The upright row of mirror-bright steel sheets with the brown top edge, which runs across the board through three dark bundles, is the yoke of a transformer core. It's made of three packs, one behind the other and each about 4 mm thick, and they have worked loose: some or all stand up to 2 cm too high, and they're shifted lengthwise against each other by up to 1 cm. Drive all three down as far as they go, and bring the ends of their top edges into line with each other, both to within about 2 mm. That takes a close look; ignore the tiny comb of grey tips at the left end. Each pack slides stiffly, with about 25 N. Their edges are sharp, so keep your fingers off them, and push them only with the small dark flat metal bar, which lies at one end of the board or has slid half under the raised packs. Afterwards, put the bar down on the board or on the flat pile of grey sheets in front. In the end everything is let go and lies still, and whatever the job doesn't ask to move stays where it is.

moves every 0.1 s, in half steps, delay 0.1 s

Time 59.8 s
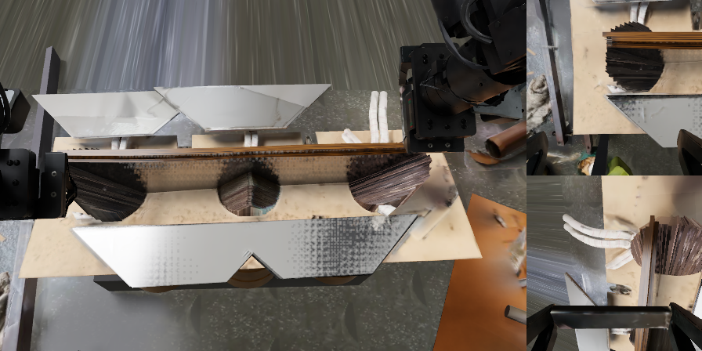C562 R553600330500593537506537407083 L434602296497593536600500506098

R502546452420496497490
R503556450430496499490
R504564446439496500490
R503568444451498502490
R500564451461498501490
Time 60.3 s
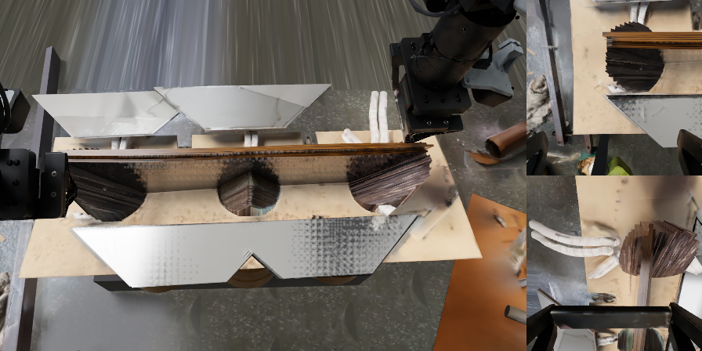C562 R555605333502599512507512401083 L434602296497593536600500506098

R496560456468498501490
R496556456470500502490
R496562456470500502490
R496564458471500503490
R495564460471500503490
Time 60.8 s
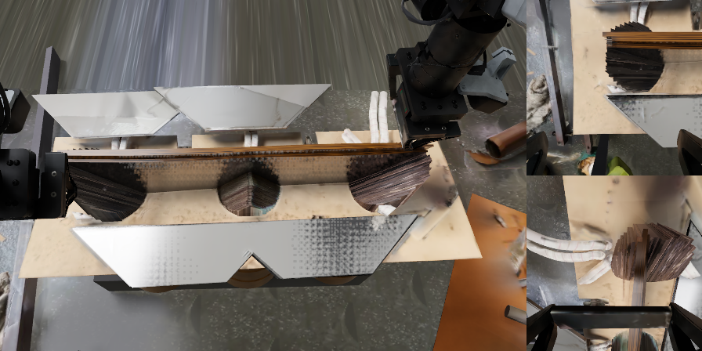C562 R555608332503600508508508401083 L434602296497593536600500506098

R494562462473500503490
R494562462473500503490
R496562463473500503490
R497556461473502503490
R496550463474502501490
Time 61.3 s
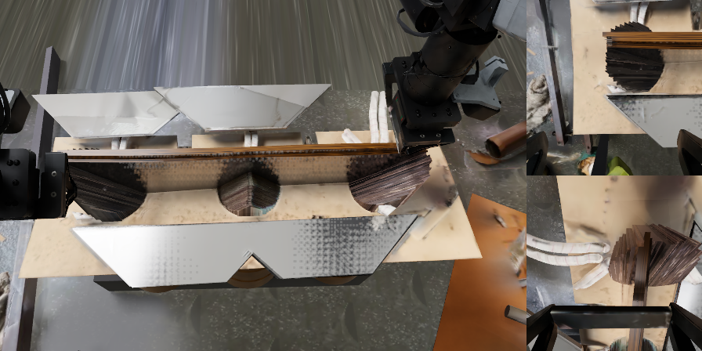C562 R555612332502600508508508401083 L434602296497593536600500506098

R495546460474502501490
R496546458474502501490
R496546458473502503490
R496546458471502503490
R496538463476500502490
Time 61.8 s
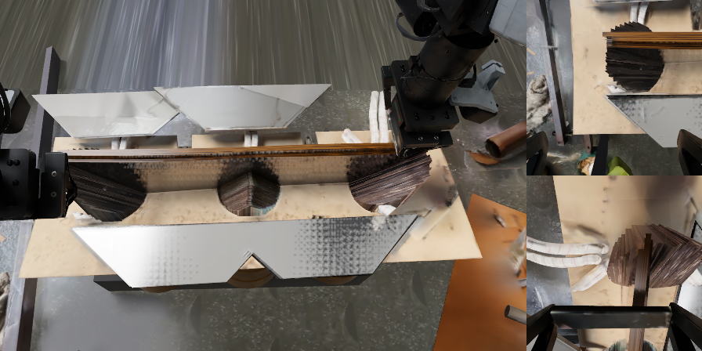C562 R555614331502600506508506401083 L434602296497593536600500506098

R499524468481500500490
R499524468481500500490
R500524470481500500490
R500522470483500500490
R502522471483500500490
R502522471482500498490
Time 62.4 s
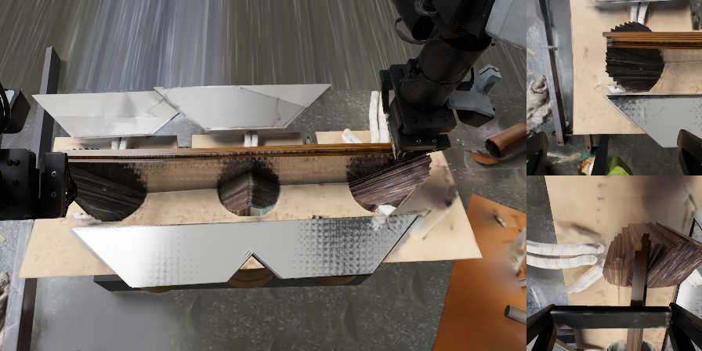C562 R555615331501600505508504400083 L434602296497593536600500506098

R502522471482500498490
R502522471484500498490
R504522472484500498490
R504522472482500498490
R502522471482500498490
R502522471484500498490
R502548488482500496490
R501572504482498496490
R499582510483498494490
R499612510481498493490
R498640506481498493490
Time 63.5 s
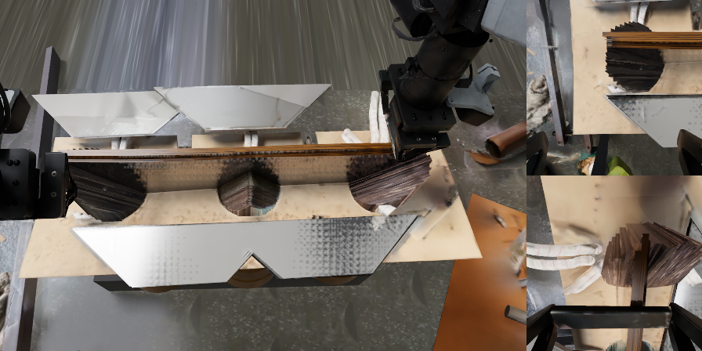C562 R555615331501600501508501400083 L434602296497593536600500506098

R499648508483498494490
R497644509485498495490
R499642510485498495490
R499658508483498494490
R499656508483498494490
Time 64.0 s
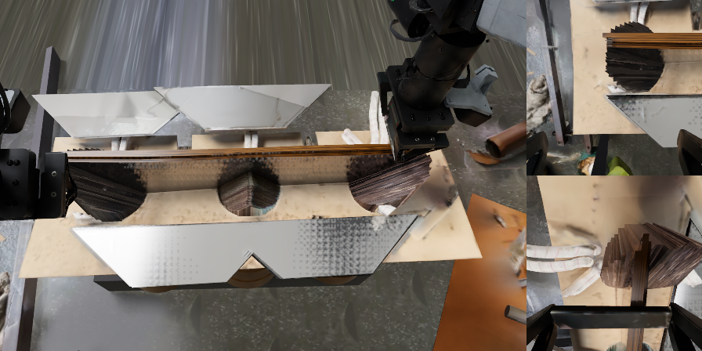C562 R555616331502600500508500400083 L434602296497593536600500506098

R497654508485498495490
R497650508485498495490
R497648508487498495490
R497644508487498495490
R499642508487498495490
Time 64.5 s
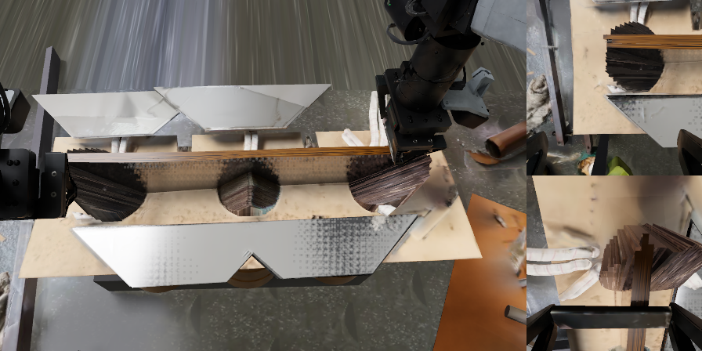C562 R555617331502600499508498400083 L434602296497593536600500506098

R499642508487498495490
R497642508487498495490
R497642508487498495490
R497642508487498495490
R499642508487498495490
R497642508487498495490
R499642508487498495490
R500500500500500500490
hold
R497500501
R498506499
R513474500
R528440499497500501490
R535436497495510513490
R539436499496518524490
R535450497498524531490
R529456497498524535490
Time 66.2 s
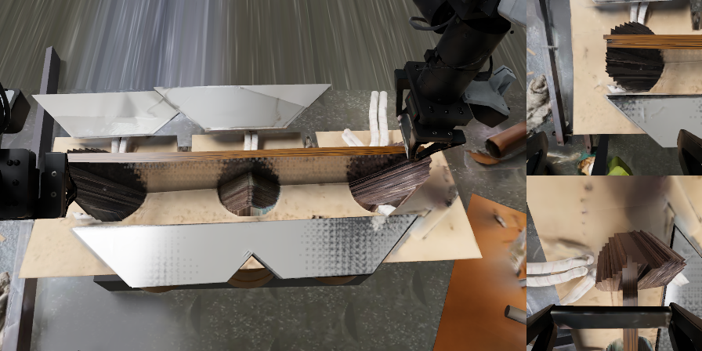C562 R560614330495599491500491400083 L434602296497593536600500506098

R524458498499526538490
R523460495499526540490
R526462492498526542490
R525466490498526542490
R523468489498526542490
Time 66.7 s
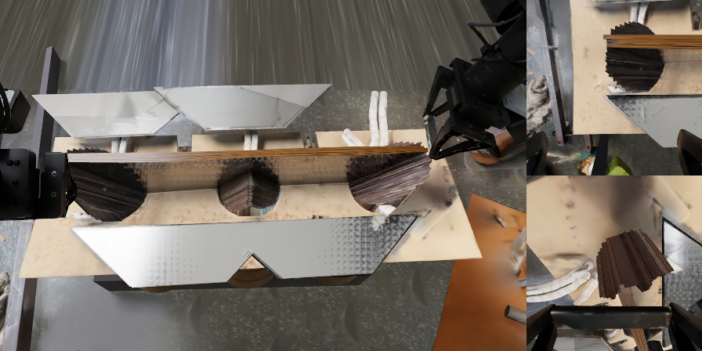C562 R569613330470595489481483403083 L434602296497593536600500506098

R520468490498526542490
R516468491498526542490
R513470492498526542490
R507478492494524542490
R505484493491522543490
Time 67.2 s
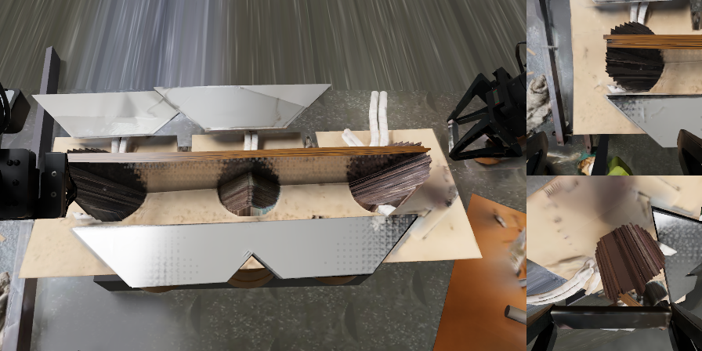C562 R576612328446584493467472410083 L434602296497593536600500506098

R496494494487516542490
R487500493486510540490
R483496494490504535490
R480488495494502530490
R482482498498502525490
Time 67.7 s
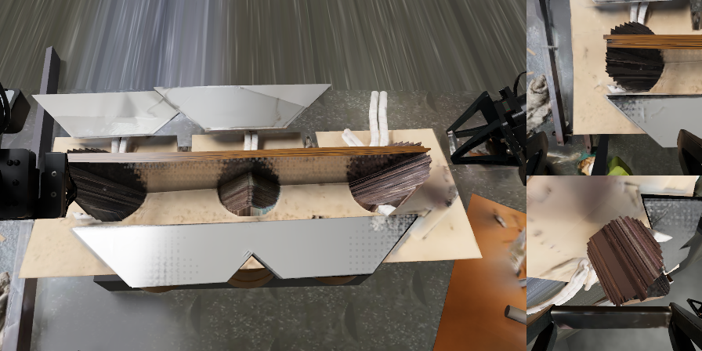C562 R576617327428569492467455417083 L434602296497593536600500506098

R484482498498502523490
R485486499496502522490
R485488499495502521490
R490482499497502516490
R494474500500502511490
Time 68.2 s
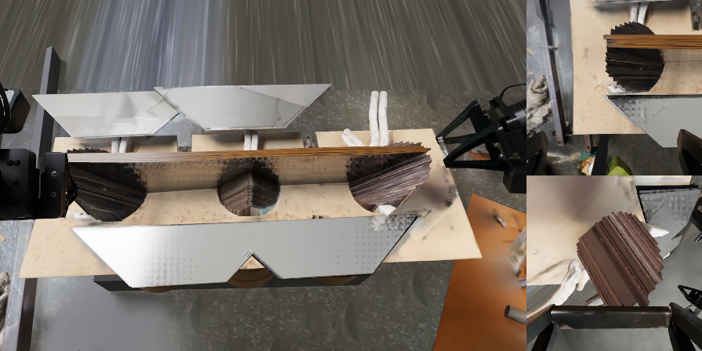C562 R574620327421560489472448419083 L434602296497593536600500506098

R497468501504502508490
R497470501502502505490
R497470501
R497472501
R499474502
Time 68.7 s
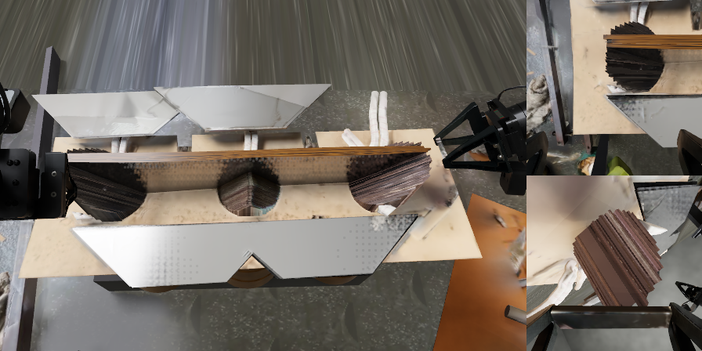C562 R573619326419558489473447419083 L434602296497593536600500506098

R501476504
R501480503
R498484499
R498488495
R499488496
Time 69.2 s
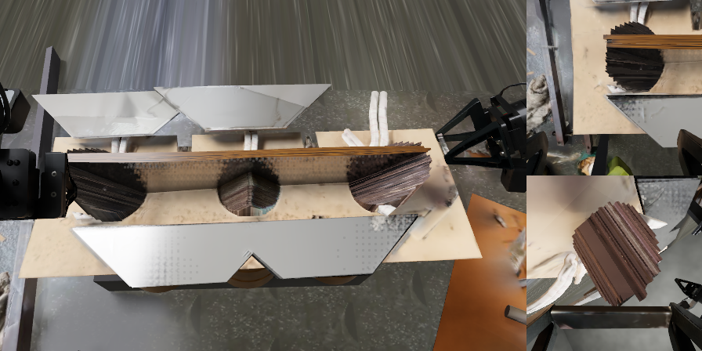C562 R574618327418557491473448419083 L434602296497593536600500506098

R499488496
R499488496
R499488496
R499490496
R498494495
R498496495
R498498495
R498498495
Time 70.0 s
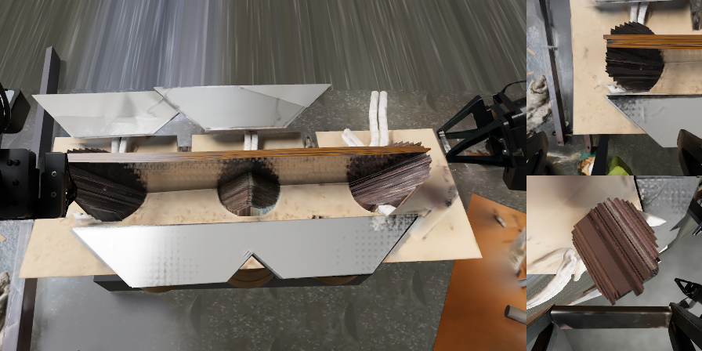C562 R574616328419557491473449418083 L434602296497593536600500506098

R498498495
R498498495
R499498496
R498498495
R498498495
R498498495
R499498496
R490504492
R484508490
R481510489
R480512491
R476514496
R478516501
R480518503
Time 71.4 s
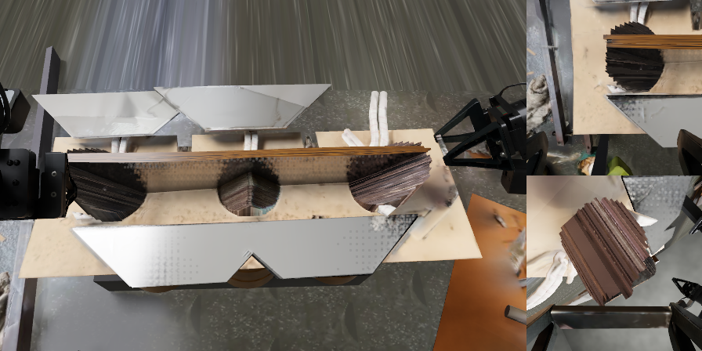C562 R572616325418557490474447419083 L434602296497593536600500506098

R480518508
R483520511507502498490
R488520515509502499490
R494522517511502498490
R498524518511504498490
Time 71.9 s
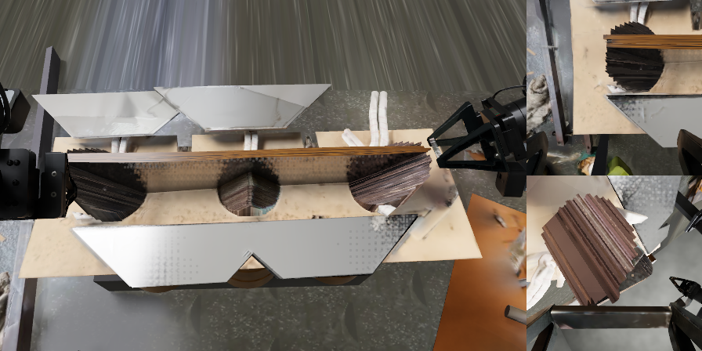C562 R568615324418556487474444421083 L434602296497593536600500506098

R498524518511502498490
R499522521511502498490
R500522523514502496490
R502522524516502497490
R502522524516500497490
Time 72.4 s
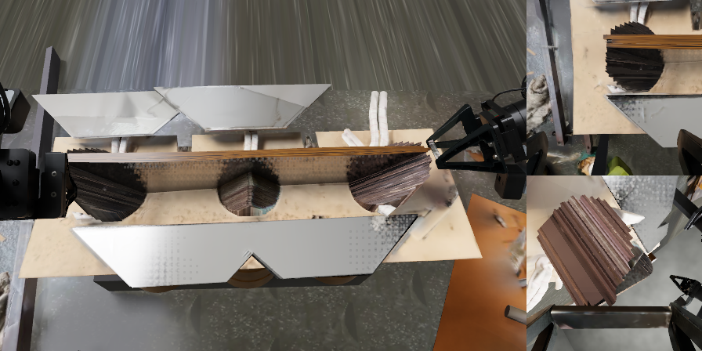C562 R568615323418555487474443423083 L434602296497593536600500506098

R502520524514500496490
R503520522513500498490
R502518520511500498490
R501516515509498499490
R500514511507498498490
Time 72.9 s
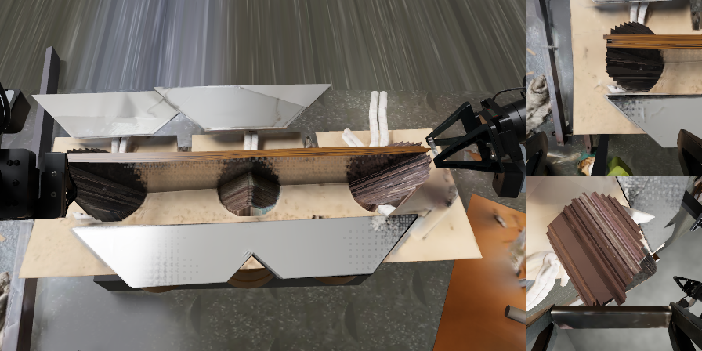C562 R568616325418556490472446420083 L434602296497593536600500506098

R500512506
R499510504
R499510504
R499510504
R499510504
R499508502
R499508502
R499508502
R499508502
R499508502
R499508502
R499508502
R500506500
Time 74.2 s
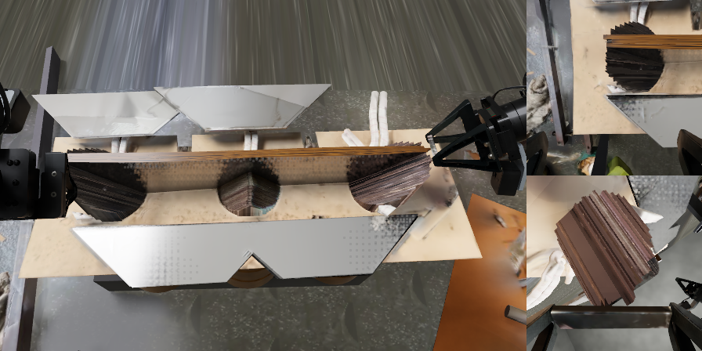C562 R569617326418557492472449419083 L434602296497593536600500506098

R498506499
R498506499
R498506499
R498506499
R498506499
R500506500
R498506499
R498506499
R489508496496496501490
R477512492492494504490
R457524485488488504490
R438536476485484507490
R419548465480478510490
R403558457475474510490
R391564449473472512490
R389566448471472511490
R382572444471470511490
R386570445471472509490
R388570446474474508490
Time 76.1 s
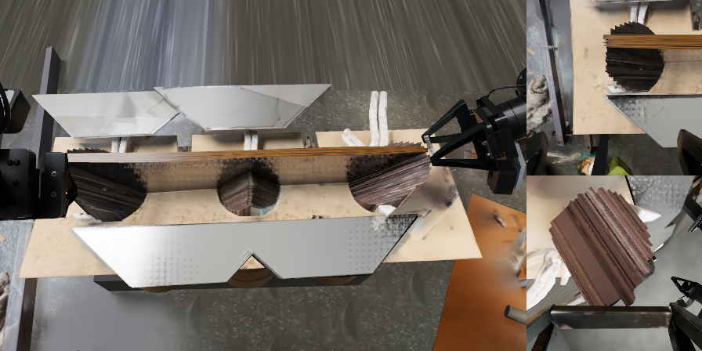C562 R567617326417555489476446419083 L434602296497593536600500506098

R390570446475476506490
R390570446475476506490
R390570446475476506490
R390570446475474506490
R390570446475474506490
R390570446475476506490
R390570446475476506490
R390570446475476506490
R390570446475476506490
R390570446475476506490
R392570447475476506490
R500500500500500500490
hold
R493504495
R493504495
R506486494507496487490
R521468495517494476490
R522452486525486464490
R518438479530480458490
R516424465531478456490
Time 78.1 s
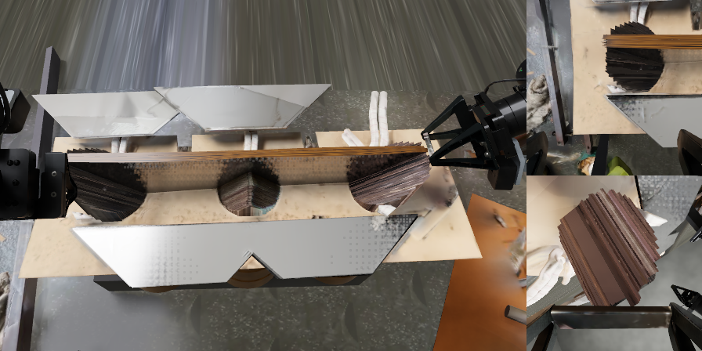C562 R567616327422561489477454414083 L434602296497593536600500506098

R518420460529480455490
R518430455527480454490
R514440454527480454490
R502452452525474458490
R496458452523468464490
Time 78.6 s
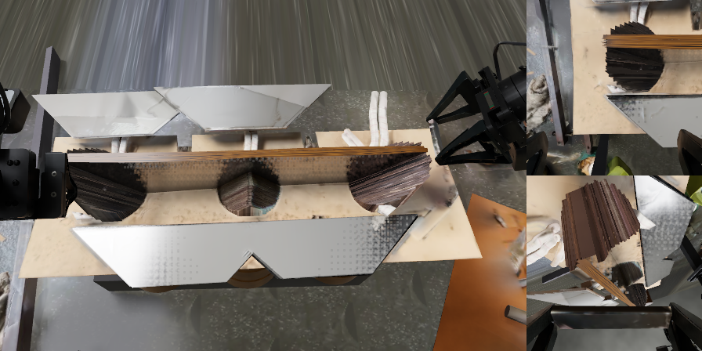C562 R564606323439579491484477404083 L434602296497593536600500506098

R487468453522462467490
R481476453521460469490
R476482453521460471490
R475480457525458473490
R477478462526460473490
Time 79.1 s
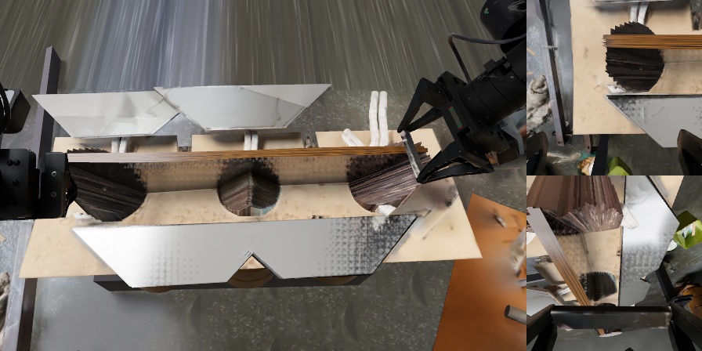C562 R553605316453587484510487401083 L434602296497593536600500506098

R477478464526460473490
R478478465528460474490
R480478467528460474490
R481478470528460474490
R481478474530460475490
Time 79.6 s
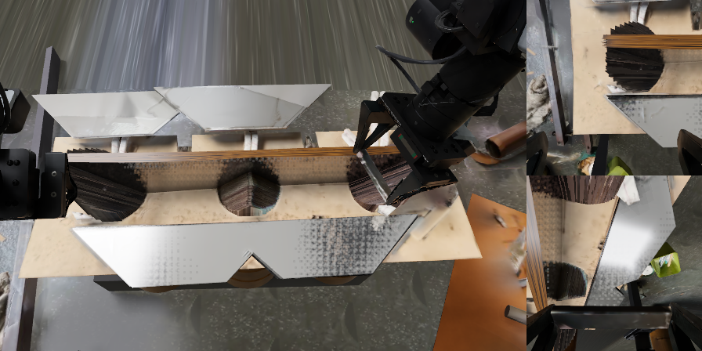C562 R540607308468593481539495408083 L434602296497593536600500506098

R481478476532460475490
R482476479532460475490
R483474481531460477490
R482474485533462478490
R480472491533462478490
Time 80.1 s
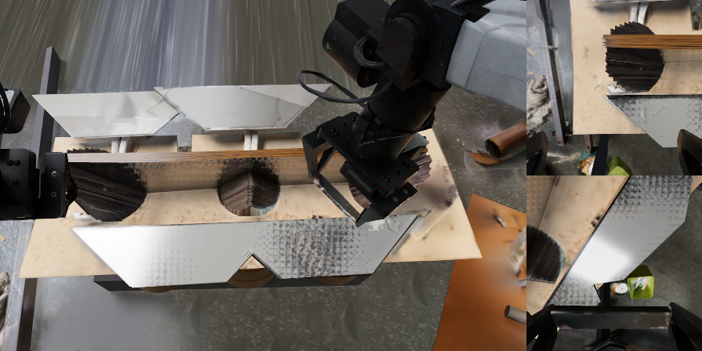C562 R527609300483597482566498425083 L434602296497593536600500506098

R476472496535460478490
R473474503535460480490
R473480510533460480490
R474488514533462478490
R471492517533460478490
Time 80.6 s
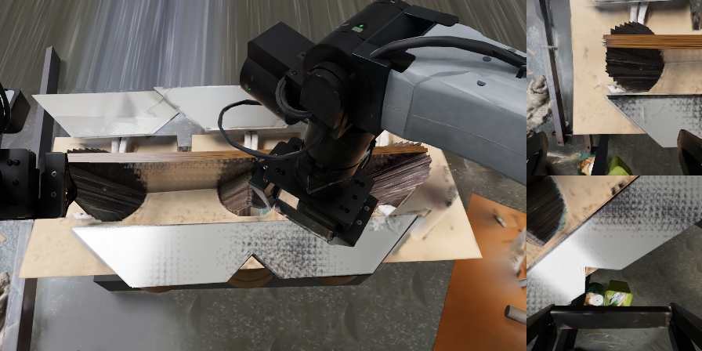C562 R515609292495599491586500449083 L434602296497593536600500506098

R461496520528462482490
R452500523523466489490
R457500527520472492490
R456506529517474495490
R451508531514474496490
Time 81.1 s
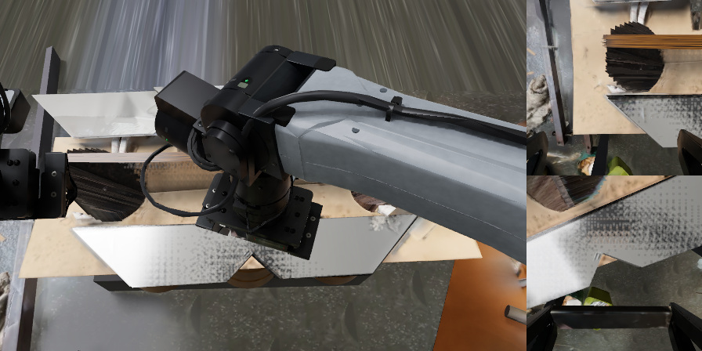C562 R502615289503600496596496473083 L434602296497593536600500506098

R442512533513472498490
R461502533513480500490
R462504531513478500490
R457504532510478501490
R440512532510474501490
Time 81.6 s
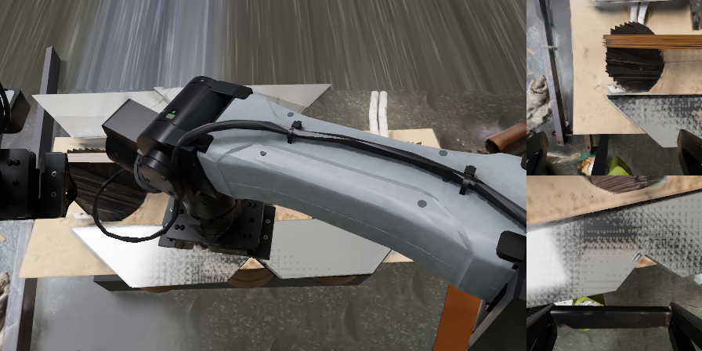C562 R490622288503600496599496490083 L434602296497593536600500506098

R459506526508480501490
R470516524507482498490
R474522525506484500490
R481534529508488501490
R493544527508494501490
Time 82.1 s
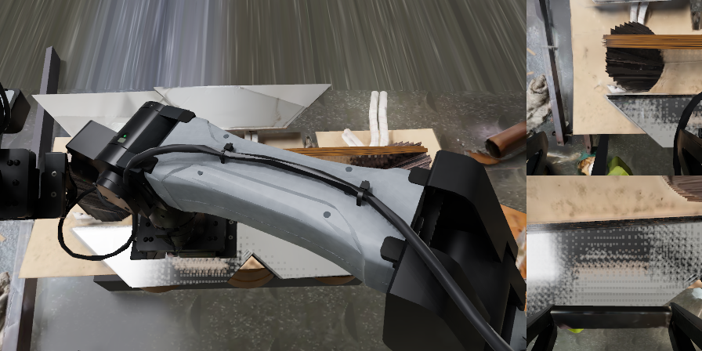C562 R479632289504600497600497504083 L434602296497593536600500506098

R501530526508498501490
R508518526508500501490
R508510526508502501490
R512512527507502498490
R515512524508504496490
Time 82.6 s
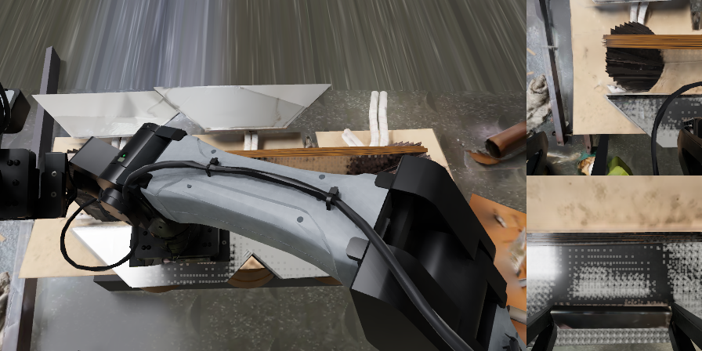C562 R477638289502600497600499507083 L434602296497593536600500506098

R519510524506504496490
R522510523506504494516
R522510523506504494516
R522510523506504494514
R500500500500500500500
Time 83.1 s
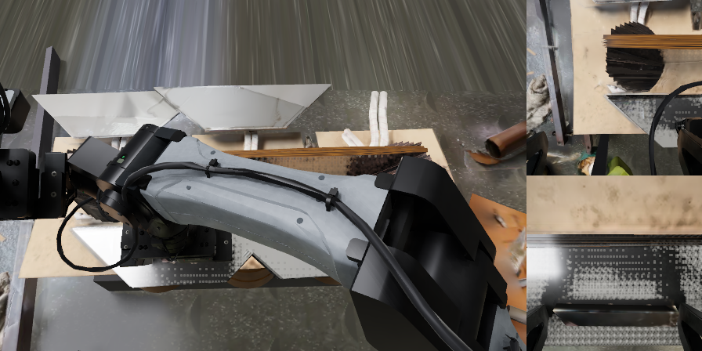C562 R476638289499600498600501508097 L434602296497593536600500506098

hold
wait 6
R499476502500500513500
R499450502500500525500
R523432502498506523500
R542414508500514519500
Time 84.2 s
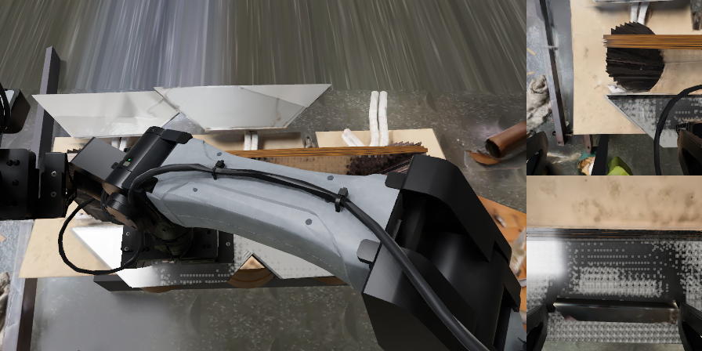C562 R476637287496600497600504508098 L434602296497593536600500506098

R547406523504518512500
R556390535509524512500
R566384542512530508500
R578392538509530503500
R587398535508538496500 L512504496496500499500
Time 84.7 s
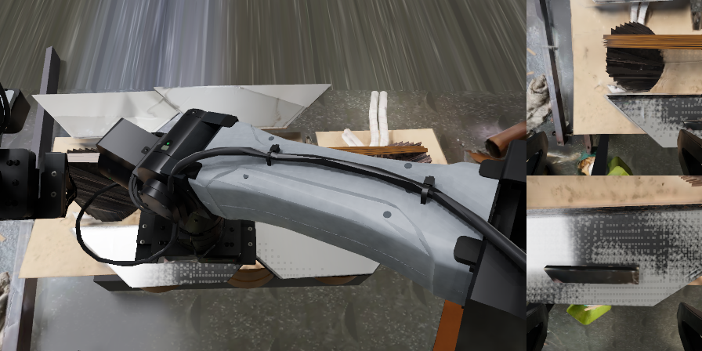C562 R483628287490599495599510502098 L434602296497593536600500506098

R596404536506546489500 L527508490492500499500
R585422530506540489500 L525510490492500499500
R592420533507542487500 L543516481485498499500
R598416535507546486500 L556520473479496499500
R590420534508540488500 L549518475481496500500
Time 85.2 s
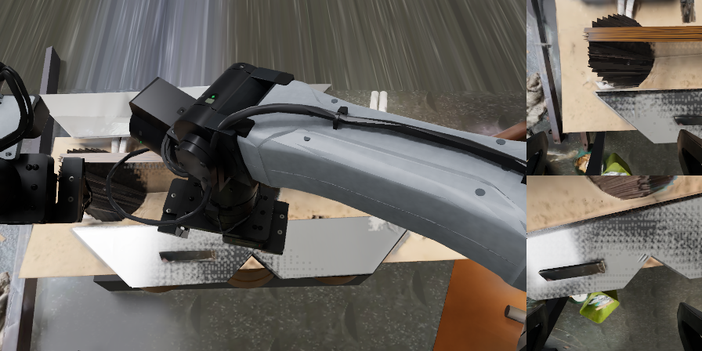C562 R492619290492600494598507483098 L440604295500594533600499503098

R599414539509544486500 L550518473478492501500
R602410540512548485500 L553518470477490500500
R591416536513540488500 L547512474480492502500
R593416543515544488500 L550520473478492501500
R598418547514548490500 L556524469474490501500
